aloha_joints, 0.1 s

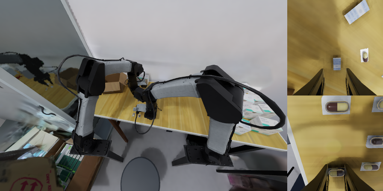R joints 56 113 75 -53 0 -26, 194 -21 14, -1 -1 -100, 99 -14 -1, 25. L joints -28 128 104 -67 0 31, 377 109 37, -2 1 -100, -86 -52 1, 33. Camera -83 -11 553, 65 7 -76, 7 -100 -4
[-0.492, 2.240, 1.817, -1.169, 0.000, 0.540, 0.34, 0.980, 1.973, 1.303, -0.920, -0.003, -0.455, 0.26]

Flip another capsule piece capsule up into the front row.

[-0.492, 2.240, 1.817, -1.169, 0.000, 0.540, 0.35, 0.980, 1.973, 1.303, -0.920, -0.002, -0.455, 0.23]
